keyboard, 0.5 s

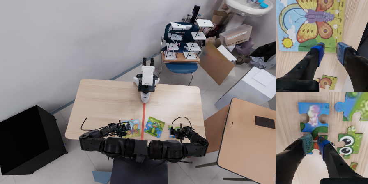R 332 1297 257, -18 98 2, 11 0 99, 12. L -91 1245 274, 41 91 6, 16 -1 -99, 19. Camera 1319, 1 89 46, 100 -1 0

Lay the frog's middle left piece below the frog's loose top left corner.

R> f1 x6
